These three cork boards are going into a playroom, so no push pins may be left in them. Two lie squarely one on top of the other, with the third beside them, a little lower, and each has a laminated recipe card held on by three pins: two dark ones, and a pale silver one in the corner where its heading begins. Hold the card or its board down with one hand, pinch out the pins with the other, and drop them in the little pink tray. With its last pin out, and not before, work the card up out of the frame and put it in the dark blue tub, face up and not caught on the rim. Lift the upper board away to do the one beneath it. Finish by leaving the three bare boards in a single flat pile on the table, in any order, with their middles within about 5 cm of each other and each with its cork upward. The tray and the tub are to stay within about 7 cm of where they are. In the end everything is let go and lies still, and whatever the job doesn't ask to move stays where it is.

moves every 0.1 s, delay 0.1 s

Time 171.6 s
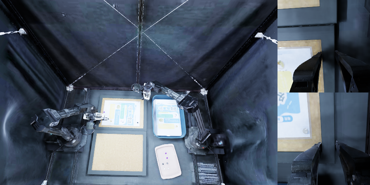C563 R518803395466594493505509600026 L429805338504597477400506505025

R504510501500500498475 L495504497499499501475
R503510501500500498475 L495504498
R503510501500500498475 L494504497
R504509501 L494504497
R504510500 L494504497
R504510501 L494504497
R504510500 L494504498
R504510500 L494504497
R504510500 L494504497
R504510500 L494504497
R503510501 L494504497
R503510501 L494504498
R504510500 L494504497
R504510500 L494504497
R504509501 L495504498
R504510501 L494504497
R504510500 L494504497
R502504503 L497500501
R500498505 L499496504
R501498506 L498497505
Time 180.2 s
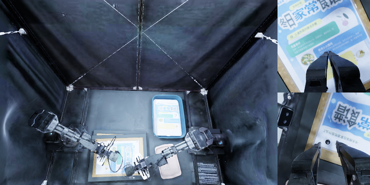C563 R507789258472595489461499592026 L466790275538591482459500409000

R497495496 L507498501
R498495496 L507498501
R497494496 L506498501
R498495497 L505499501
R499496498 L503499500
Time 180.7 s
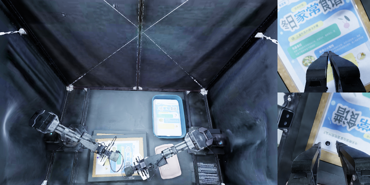C563 R506789258472595489461499592026 L467790275539590483460500408000

R500498498
R500498498
R500498499
R500498499
R499498499
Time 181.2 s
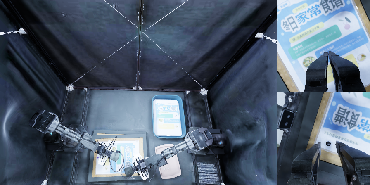C563 R506789258471595489461499592026 L468790275539590483460500408000

hold
R499498499
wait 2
R503504502 L500506501
R505509503 L501511501
R507514504 L501514501
R508516505 L499516502
R507515504 L498515503
R505513504 L497512503
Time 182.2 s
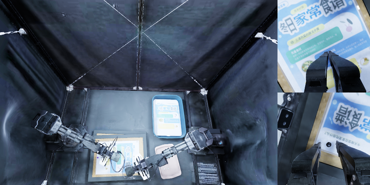C563 R507791258470595488461499592026 L469793275540590482460500408000

R506512503 L494511504
R506513503 L492510505
R507514504 L491511506
R507515505 L490511506
R507513504 L492508505
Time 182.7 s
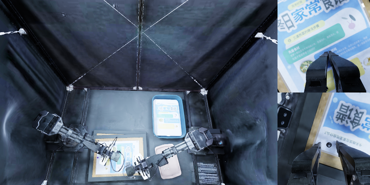C563 R507793258469594488461499592026 L468796275540590482460499408000

R506511504 L492508505
R506510503 L492508505502500503500
R505510504 L492508505502500503500
R506510504501500497494 L492508505
R506510504501500497494 L493507505
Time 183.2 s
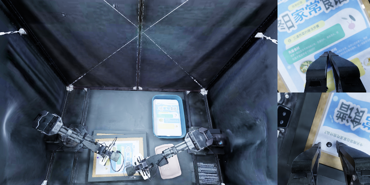C563 R507794258469594488461499592025 L468796275541589482460500408000

R505509503501500498491 L493507504
R504509504501500498493 L493507505
R503507504501500498492 L492507505
R504508504501500498494 L492507505
R504509504501500498493 L492507505
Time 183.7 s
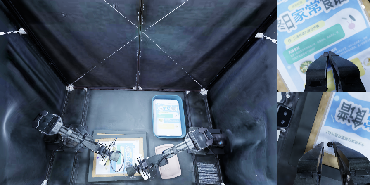C563 R508794258469594488461499592015 L468796275541589482460500408000

R505509504501500498495 L493507504
R505509503501500498495 L492507505
R504509503 L494506505
R505508503501500497491 L494506504
R505509503501500497491 L494506504
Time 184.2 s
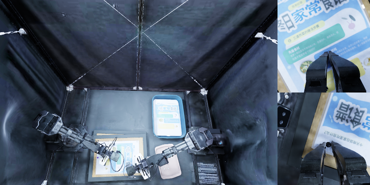C563 R507794258468594488461499592009 L468796275541589482460500408000

R505508502501500497492 L493507504
R505509501501499497492 L493507504
R504508502 L494506504
R505508502 L493507504
R505509502 L493507504
R504508502 L493507504
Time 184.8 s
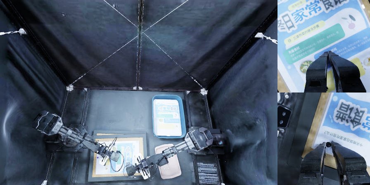C563 R507794258468594487461499592009 L468796275541589482460500408000

R504508502 L493507504
R505508501 L494506504
R504508502 L494506504
R504508502 L493507504
R504507501 L493507504
R504508502 L494506504
R504507501 L493507504
R505508502 L493507504
R505509502 L494506504
R504508502 L494506503
R504508502 L494506504
R505508501 L494506504
R505508502 L494506504
R505508501 L494506504
R505508502 L494506504
R502504501 L494506504
R499499500 L494506504
R500496500 L494506504
R499493499 L494506503
R499486499 L494506503
R498481499 L494506503
R509473503499500503492 L494506503
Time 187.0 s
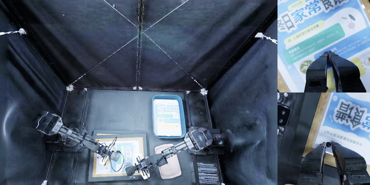C563 R508793259472595489461499592009 L468796275542589482460500408000

R520466506498499506492 L493506502
R541467511498498506492 L493506502
R556473514498498505492 L493506503
R568484516498496504492 L494506503
R571490517498496505492 L493506502
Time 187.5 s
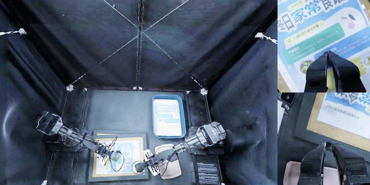C563 R524784264469594488460499592009 L469796275542589482460500408000

R571494518497496506492 L494506502
R571496518497495507492 L494506503
R565504517497495506492 L494506502
R560514515498495504492 L493506502
R545525512500496499492 L493507503
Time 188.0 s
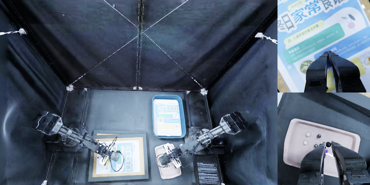C563 R555783272463591482454499589009 L469796275542589482460500408000

R534533508503497495492 L494506502
R521534505504498492492 L493506502
R515533503505498491492 L494506502
R507527502503500494492 L493506502
R503521500501500497492 L494506502
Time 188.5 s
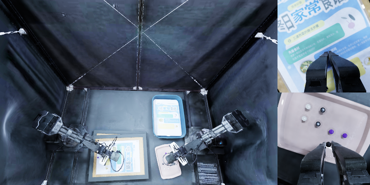C563 R567795276470594485451499587009 L469796275542589482460500408000

R501514499 L493506502
R500510499 L493506502
R500507499500499499518 L494506502
R500504500501499499518 L494506502
R500503500501500499514 L493506502
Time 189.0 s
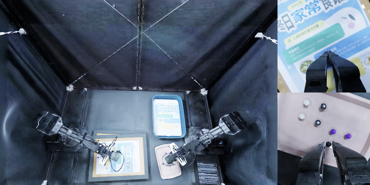C563 R568800275472595485450499587018 L469796275542589482460500408000

R500502500 L493506502
R500502499 L494506502
R501503499 L493506503
L493506502
L494506502
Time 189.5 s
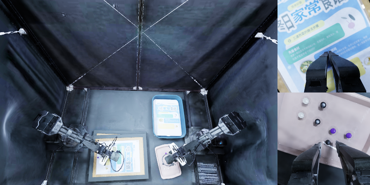C563 R568800276473595486450499587026 L469796275542589482460500408000

L494506502
L494506502
L493506503
L493506502
L494506502
L494506502
L493506502
L493506502
L493506502
L494506502
L494506502
L494506502
R500494500 L493506502
R501490501 L494506502
R496478502497501505500 L494506502
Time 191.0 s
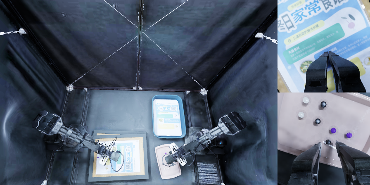C563 R568800276473595486450499587026 L469796275542589482460500408000

R491469503495503510500 L494506502
R475458510494508512500 L494506502
R462452518495514511500 L493506503
R445465527498518504500 L493507502
R436479530501520498500 L493506502
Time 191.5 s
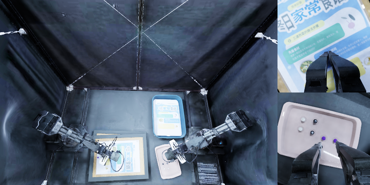C563 R559785279460590484460498592026 L469796275542589482460500408000

R431493533502519494500 L494506502
R430497533501517494500 L493506502
R429498534501515496500 L493506503
R428498533500514497500 L494506502
R433501532500512498500 L494506502
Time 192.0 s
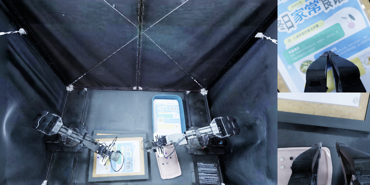C563 R530783292464593495484499599026 L469796275542589482460500408000

R439504530500510498500 L494506502
R452510524500508497500 L493506502
R462514520500506496500 L494506502
R478508512500503498500 L494506502
R490500508 L494506502
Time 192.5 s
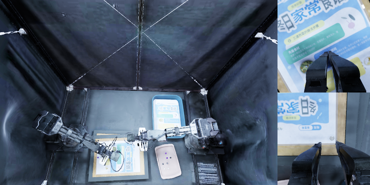C563 R508789301469595500496499600026 L469796275542589482460500408000

R496494505 L493506502
R497494504 L494506502
R497493504 L494506502
R498493504 L494506502
R498493503 L494506502
